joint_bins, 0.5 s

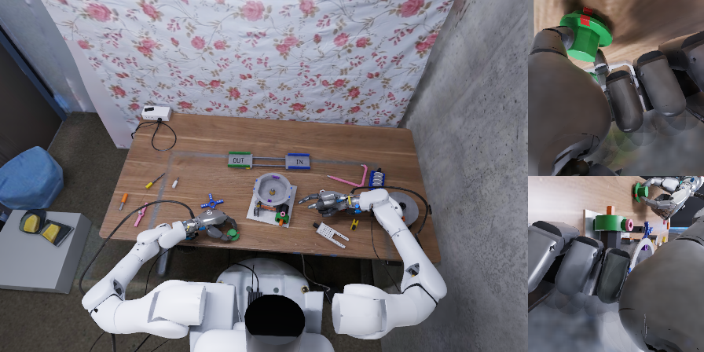R joints -41 -62 -27 -95 42 -19 57, 431 -149 145, -58 81 -14, -53 -24 81, 94, tips -72 -112 227, -73 -228 226, -21 -142 134, -1 -145 130, 17 -145 120. L joints 67 61 22 -93 18 -41 -2, 349 152 27, -19 -46 -87, 93 -38 -1, 25, tips -75 151 215, -76 188 216, -35 150 115, -15 151 116, 7 157 113. Camera -93 26 1264, 51 0 -86, 5 -100 2

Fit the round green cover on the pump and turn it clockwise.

128 128 128 128 128 128 128 255 128 128 128 128 128 128 128 128 128 128 128 128 128 128 128 138 145 117 107 110 138 122 0 128 128 128 128 128 128 128 128 128 128 128 128 128 128 128
